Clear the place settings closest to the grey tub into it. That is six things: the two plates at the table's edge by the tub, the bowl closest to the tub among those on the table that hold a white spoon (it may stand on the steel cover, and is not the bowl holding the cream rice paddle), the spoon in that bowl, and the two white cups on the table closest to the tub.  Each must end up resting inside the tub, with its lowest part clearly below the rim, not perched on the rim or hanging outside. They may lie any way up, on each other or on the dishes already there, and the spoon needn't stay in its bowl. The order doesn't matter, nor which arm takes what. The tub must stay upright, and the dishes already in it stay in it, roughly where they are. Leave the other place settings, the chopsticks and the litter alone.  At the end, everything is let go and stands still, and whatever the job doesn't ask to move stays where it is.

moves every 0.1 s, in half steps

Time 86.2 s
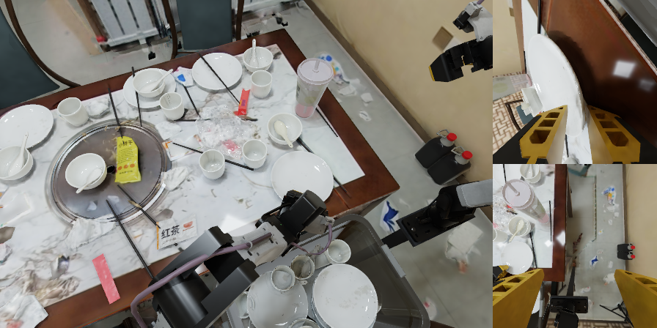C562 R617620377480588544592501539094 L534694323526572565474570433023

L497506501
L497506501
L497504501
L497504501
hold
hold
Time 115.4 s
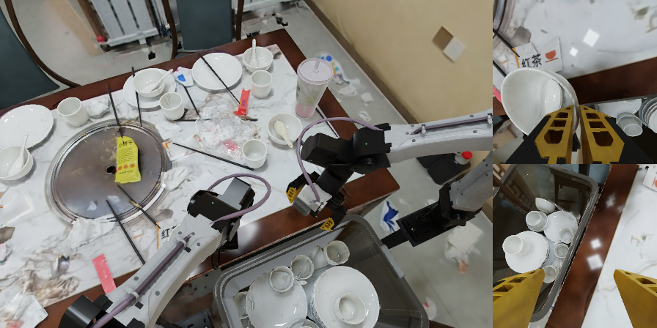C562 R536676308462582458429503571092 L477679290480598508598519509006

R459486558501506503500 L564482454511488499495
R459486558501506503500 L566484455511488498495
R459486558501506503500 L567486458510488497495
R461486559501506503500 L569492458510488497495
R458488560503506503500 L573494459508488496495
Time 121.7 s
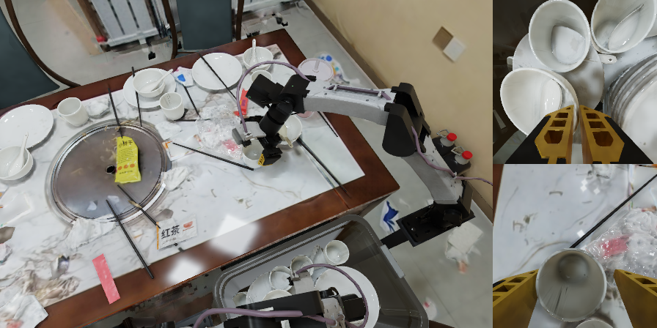C562 R502685359456587477452499588092 L534730255485598511598513516006

R502518482 L476526496499500508495
R502518482 L478526497499500508495
R502516482 L478526497499500508495
R502516482 L478526497499500508495
R501512485 L480522497500500506495
R501506492 L488512498
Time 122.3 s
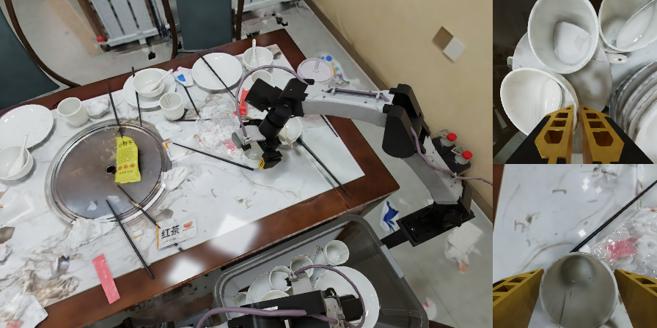C562 R502687357457587476451500587092 L532733254483598511598515515006

R501504498 L490506499
L490504499
L492504499
L494502500
hold
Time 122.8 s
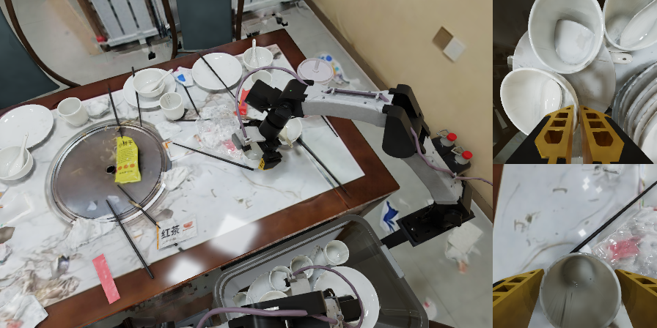C562 R503687357458587476451500587092 L531734254482598511598516515006

hold
hold
hold
R500498500499500502466 L501500503500500500519
R500498500499500502466 L501500503500500500519
R502498501500500500483 L502500501500500500514
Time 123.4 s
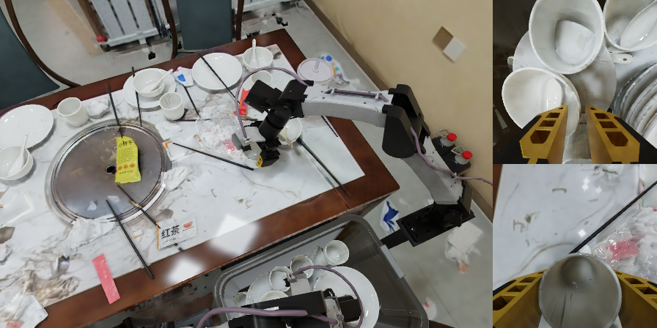C562 R502688357457587476451500587072 L531734254482598511598516515023

R502496501500500500487
R502496501500500500487
R502498501500500500487
R503454499 L508456494
R503408499 L516412491
R495410502 L522388493500500483529
R472424514507500517490 L535378502501500460528
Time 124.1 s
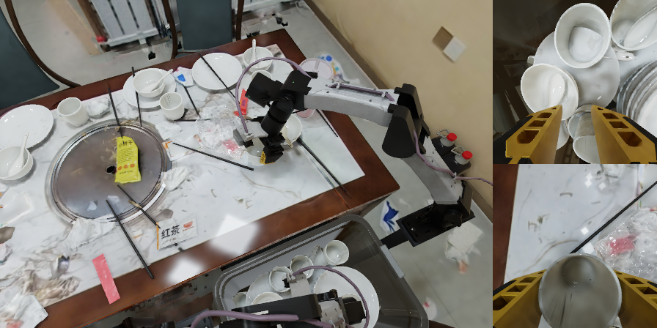C562 R505681356461589475452503587072 L529724253481598511597517515044

R483460507504500512490 L518400502498500461514
R488468504501500509490 L492414499495500466529
R488468504501500509490 L484420499492500468529
R488468504501500509490 L485422501493500470514
R488470504502500507490 L492416504493502466515
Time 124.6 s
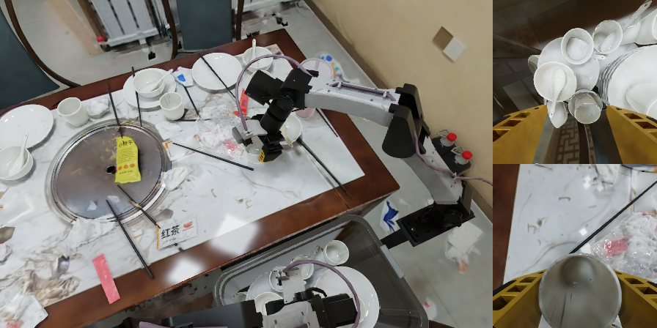C562 R504679357459588476452501587072 L527707253501599511599497516083

R492474504502500507490 L487416500493504464514
R496484501 L485424499492504468507
R500494500 L490420499493504466500
R500494500 L488424498494504468500
R500494500 L484426497494504468500
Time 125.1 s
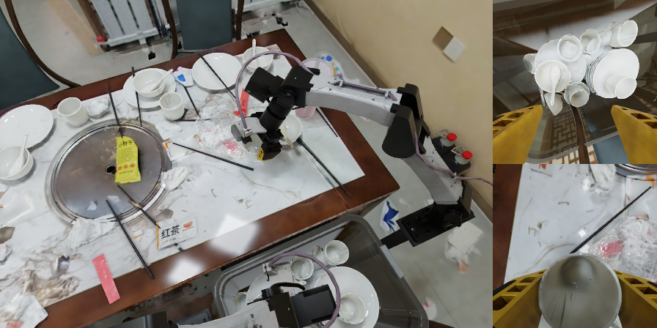C562 R503677357458587476451501587072 L524692254522597509596476517093

R500494500 L489450496494506479500
R500494500 L489460494493506483500
R500496500 L487468494494506485500
R501496498 L487462495495504484500
R503496499 L491464495495504484500
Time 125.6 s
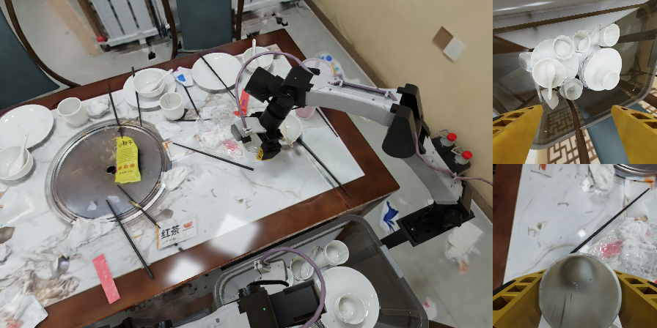C562 R502677357457587476451500587072 L522684254533594508593466516093

R503496499 L493470496496504488500
R503494499 L491476495495504490500
R500494500 L491478495495504490500
R500494500 L493476496496504488500
L491476495498504489500
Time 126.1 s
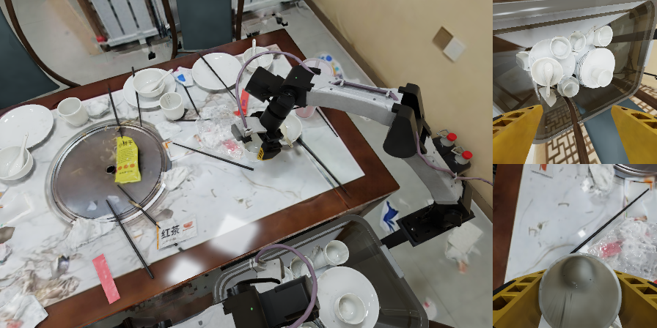C562 R503677357457587476451500587072 L521680254538592507591462517093

L493482496497504490500
L495488496498504495500
L495494496497504497500
L498494495497504497500
L499494496498504495500
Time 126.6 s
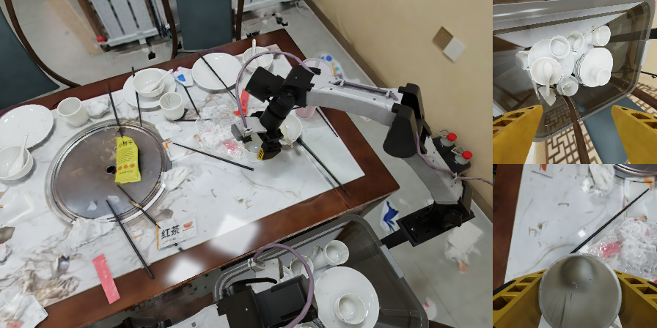C562 R503677357457587476451500587072 L520679254539592507590460516093

L499494496498504495500
L497494497
L499496497
hold
hold
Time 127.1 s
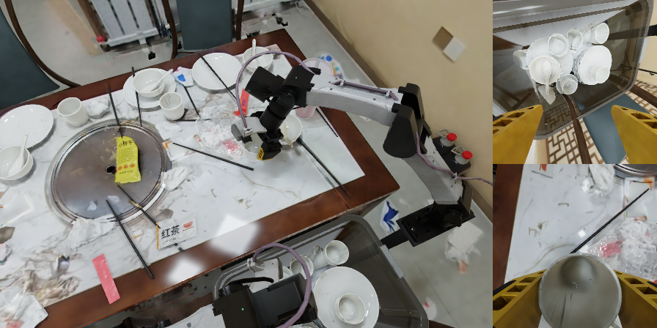C562 R503677357457587476451500587072 L520679254541591505590459515093

hold
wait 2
R518496479
R536490455
R552486435
R551484425
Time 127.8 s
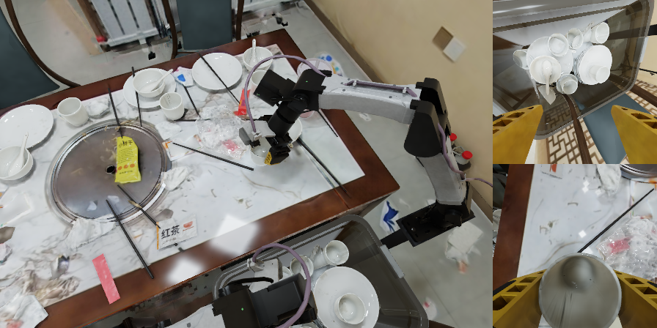C562 R508674350456586476452499588072 L520679254541591505590459515093

R552492423
R554502428
R556508430500492494490
R555510432500482494490
R553510431501472496490
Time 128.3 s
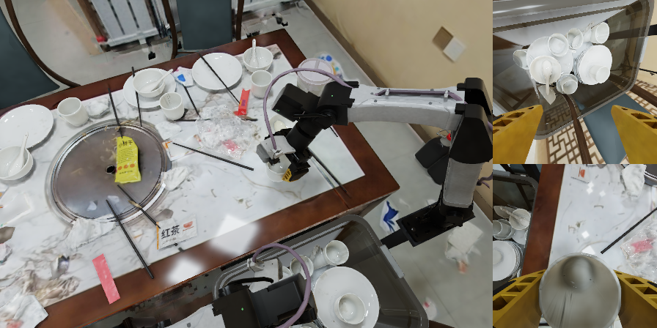C562 R519670336457587474448500585072 L520679254541591505590459515093

R554510428503464497490
R559512421501460496490
R559512419501456498490
R559516419501456498490
R561518420501456498490
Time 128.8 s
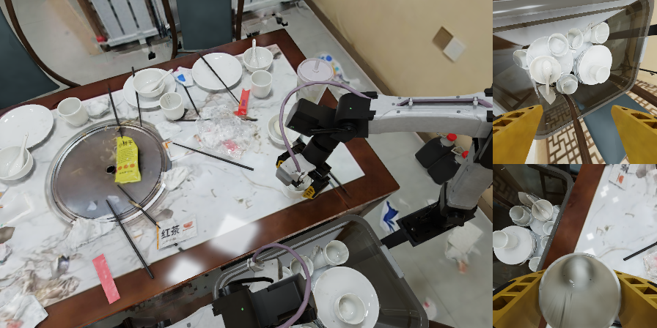C562 R529668322464587466430499572072 L520679254541591505590459515093

R564522418501454498490
R563522420501454498490
R563522422499454497490
R563524422499456497490
R563534422499456497490
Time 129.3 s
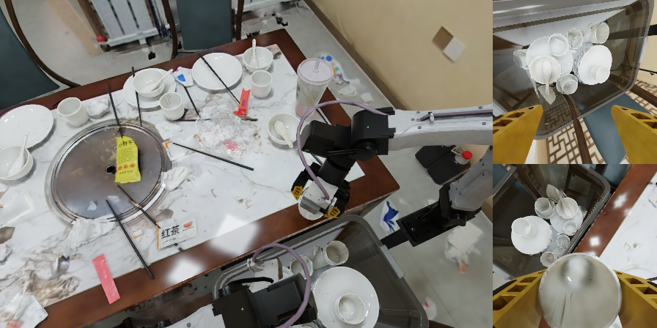C562 R540668307473587459415498552072 L520679254541591505590459515093

R564542423499456496490
R563554428499456496490
R561560432499456496490
R556566435499456497490
R554566436498456499490
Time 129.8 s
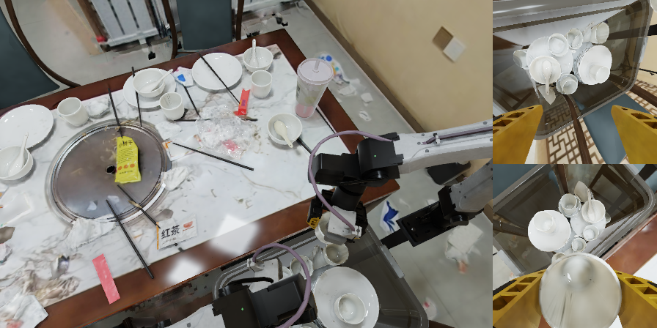C562 R551676294486587454404499529072 L520679254541591505590459515093

R552566440499458497490
R551564443499460497490
R550564447499462497490
R552568448499462496490
R554572449500462494490
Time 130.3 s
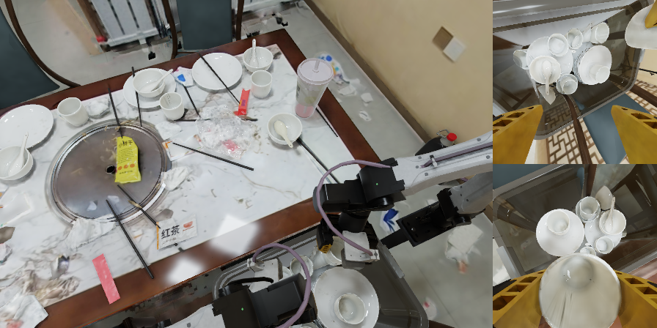C562 R558684283494587452400496506072 L520679254541591505590459515093

R555576449500462494490
R559582452499462489490
R562586454500462487490
R559590459502466488490
R555592464502470488490
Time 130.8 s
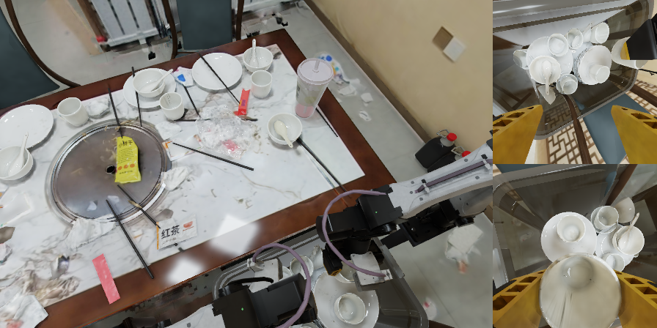C562 R564693273503587451401494485072 L520679254541591505590459515093

R545596479502478488490
R538600494502486488490
R535598502503492486490
R537594502503492484490
R537584502503494486490
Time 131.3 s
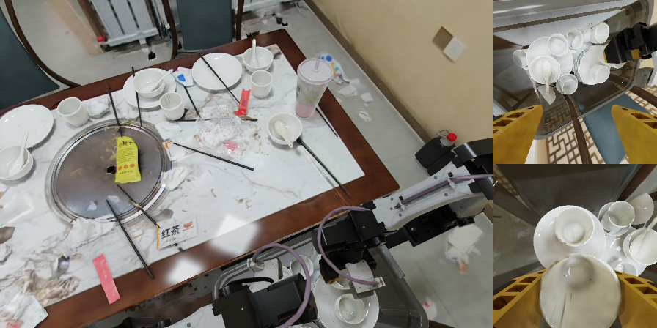C562 R564706271504587451402494480072 L520679254541591505590459515093

R537576502503494486490
R539568503503494486490
R539564503503494486490
R541554503503494486490
R541546503503494486490
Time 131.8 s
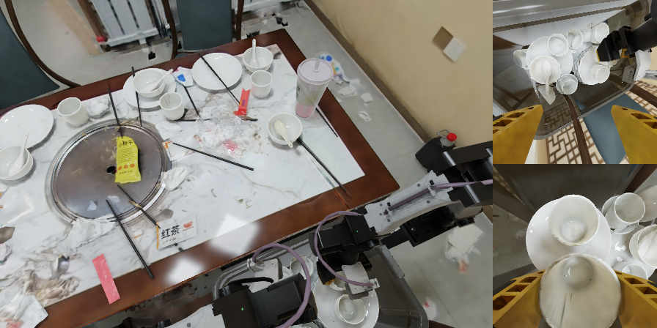C562 R564712271505587452402495480072 L520679254541591505590459515093

R539540503502494488490
R539538503502494488490
R541538503503494486490
R541538503503494486490
R533530503501494490521
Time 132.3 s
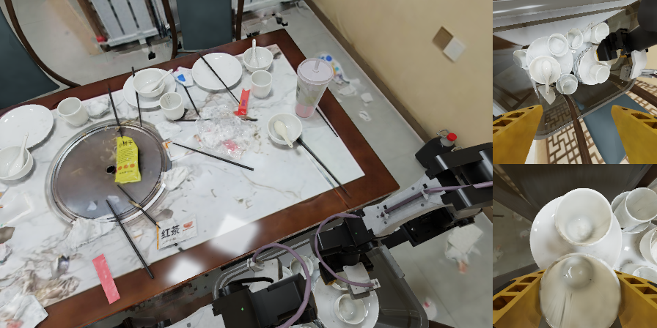C562 R567716271509588453402499479075 L520679254541591505590459515093

R516514501499496496521
R504504499498496499514
R504504501
R504504501
hold
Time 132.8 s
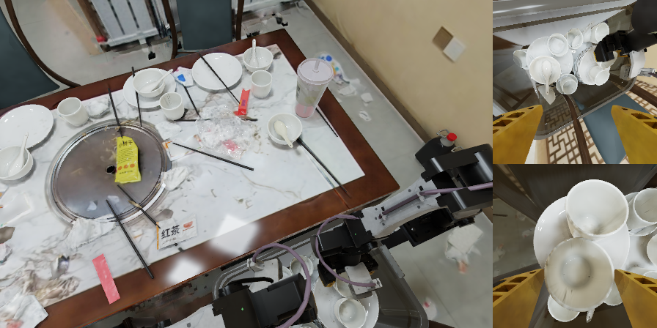C562 R569717271511587452403499477091 L520679254541591505590459515093

R501454504
R501408509
R494374513497502508500
R475360512492502523500
R475366517490502524500
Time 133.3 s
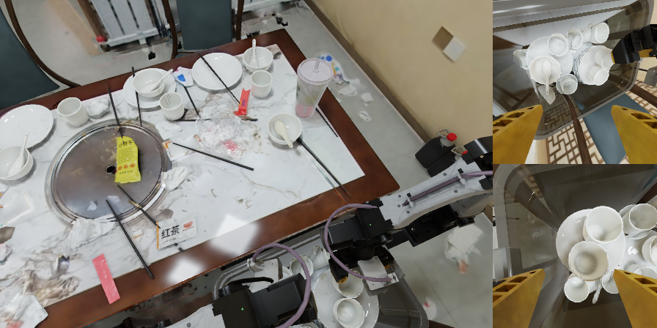C562 R574701273515586452403504476091 L520679254541591505590459515093

R484372522489502520500
R486372523489502520500
R488370521488502521500
R480404514491502520500
R477442507494500519500
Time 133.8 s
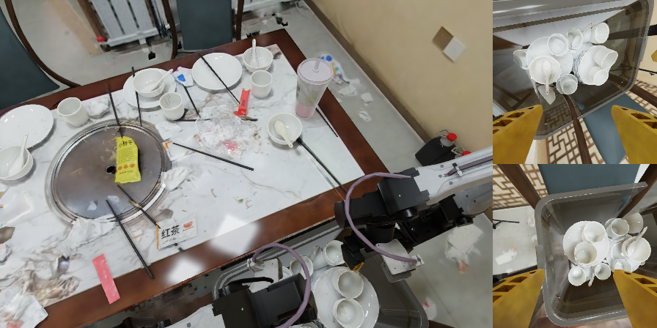C562 R576681277510585448403497476091 L520679254541591505590459515093

R480470504496500511500
R485476506499502508500
R485476506499504508500
R485476506499504508500
R485478506499504508500
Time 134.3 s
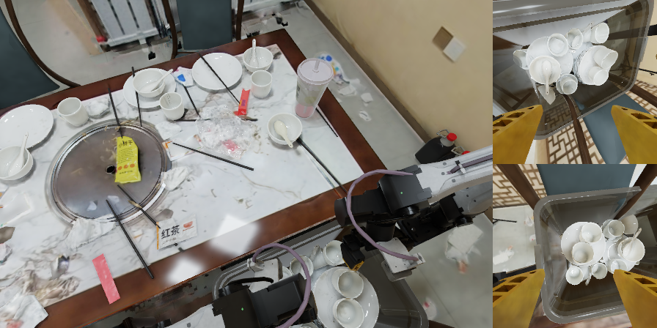C562 R574679277508584447403494476091 L520679254541591505590459515093

R489484502498502506500
R495492502
hold
hold
hold
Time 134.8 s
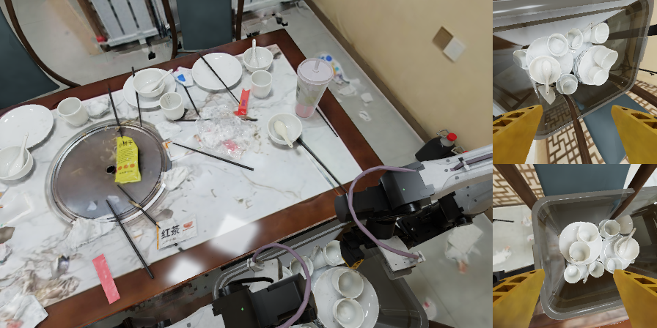C562 R573678277506584446403493477091 L520679254541591505590459515093

hold
hold
hold
hold
hold
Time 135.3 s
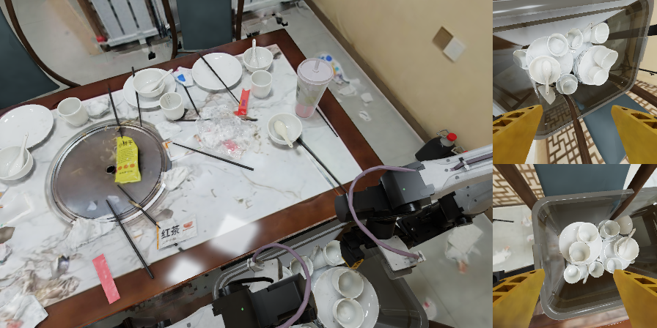C562 R573678277506584446403493477091 L520679254541591505590459515093

hold
hold
hold
hold
hold
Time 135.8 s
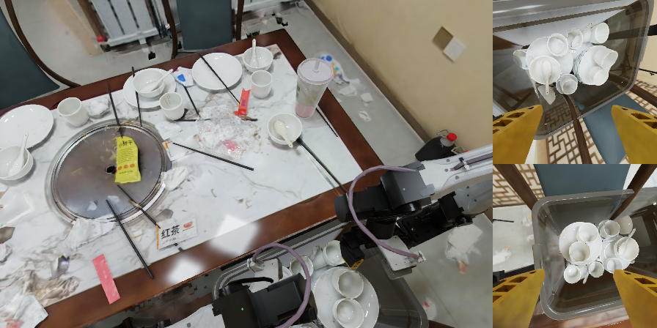C562 R573678277506584446403492477091 L520679254541591505590459515093

done
